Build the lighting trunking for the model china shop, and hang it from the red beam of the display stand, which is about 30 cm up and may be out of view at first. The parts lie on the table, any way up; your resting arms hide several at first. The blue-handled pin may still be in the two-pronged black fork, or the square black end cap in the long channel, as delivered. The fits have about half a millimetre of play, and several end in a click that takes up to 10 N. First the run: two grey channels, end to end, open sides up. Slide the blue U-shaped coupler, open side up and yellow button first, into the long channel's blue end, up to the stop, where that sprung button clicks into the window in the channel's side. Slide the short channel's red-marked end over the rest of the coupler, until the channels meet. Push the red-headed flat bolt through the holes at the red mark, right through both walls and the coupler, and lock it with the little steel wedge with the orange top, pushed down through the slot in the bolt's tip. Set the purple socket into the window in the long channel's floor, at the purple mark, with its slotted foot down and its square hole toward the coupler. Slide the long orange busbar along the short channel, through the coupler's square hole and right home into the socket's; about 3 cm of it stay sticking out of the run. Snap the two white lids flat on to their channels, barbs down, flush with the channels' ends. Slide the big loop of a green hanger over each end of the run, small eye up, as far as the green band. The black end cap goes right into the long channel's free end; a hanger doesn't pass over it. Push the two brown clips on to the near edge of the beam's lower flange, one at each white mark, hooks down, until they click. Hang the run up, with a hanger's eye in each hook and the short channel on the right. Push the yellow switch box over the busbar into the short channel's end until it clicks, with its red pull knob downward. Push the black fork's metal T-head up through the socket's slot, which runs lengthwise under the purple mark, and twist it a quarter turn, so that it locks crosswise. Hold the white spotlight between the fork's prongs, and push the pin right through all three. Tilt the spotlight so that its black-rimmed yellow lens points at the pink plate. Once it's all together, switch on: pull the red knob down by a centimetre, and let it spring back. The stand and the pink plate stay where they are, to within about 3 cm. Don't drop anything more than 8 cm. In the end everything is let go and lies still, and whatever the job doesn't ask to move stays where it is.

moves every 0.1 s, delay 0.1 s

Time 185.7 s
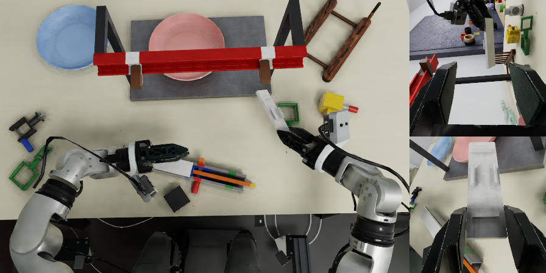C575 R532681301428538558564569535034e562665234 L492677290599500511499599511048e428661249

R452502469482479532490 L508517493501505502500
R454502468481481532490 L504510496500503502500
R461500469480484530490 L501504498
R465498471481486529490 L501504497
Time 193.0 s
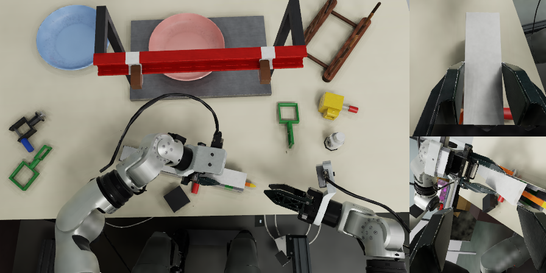C575 R527682273411520540533590529058e570661216 L507699282569571483478498402034e443664257

R503498501
R502498501
hold
hold
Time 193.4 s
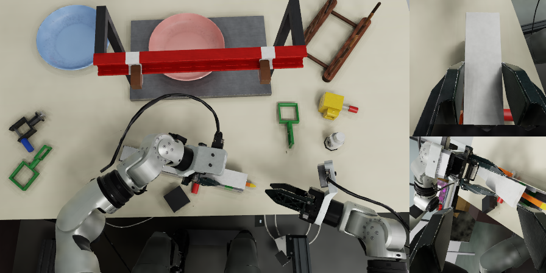C575 R528682274411520541534590529058e570661216 L508699282569571483477498403034e443665257

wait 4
L500503500
L500505501
L500507501
L499508500
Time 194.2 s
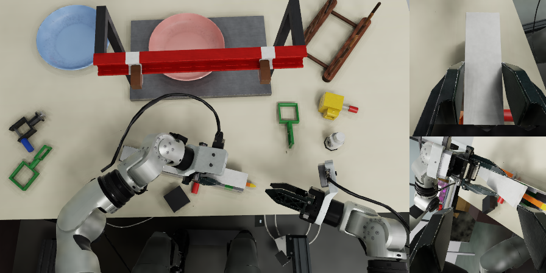C575 R528681274411520541534589529058e570660216 L508699283569571483477500403034e444665257

L499507499
L499507499
L500507500
L500507500
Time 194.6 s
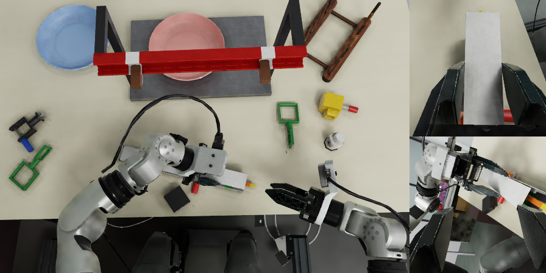C575 R528682274411520541534590529058e570660216 L508701282568571483476499403034e444665256

L500506500
L499507500
L499507500
L498507499
